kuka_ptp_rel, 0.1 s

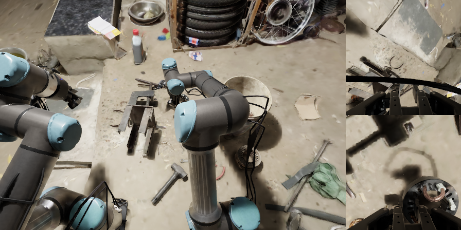R joints 102 -54 84 -113 -97 132, 624 -51 52, -8 -15 -99, 87 -50 0, 25. L joints 73 -126 111 -103 -82 38, 377 342 437, 49 -1 -87, 70 60 39, 30. Camera -88 -15 989, 56 -1 -83, -1 -100 1

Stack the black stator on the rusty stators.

R: PTP_REL {A1 -0.11, A2 -0.65, A3 0.22, A4 0.64, A5 0.00, A6 0.35}
R: GRIP(0.5)
L: GRIP(29.5)
